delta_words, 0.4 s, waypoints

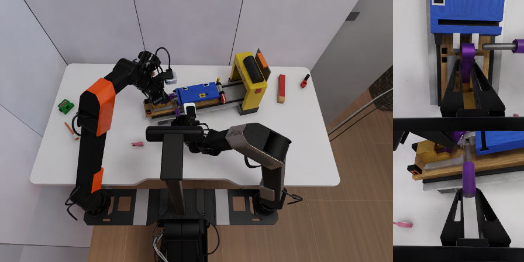R -49 797 464, -33 50 80, 94 26 23, 16. L -101 801 556, 48 87 12, 27 -1 -96, 12. Camera 896, 2 89 46, 100 -2 0

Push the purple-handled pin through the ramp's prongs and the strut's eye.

R right 0 close 16 L left 2 up 2 tipaway 1 tipright 5 close 4
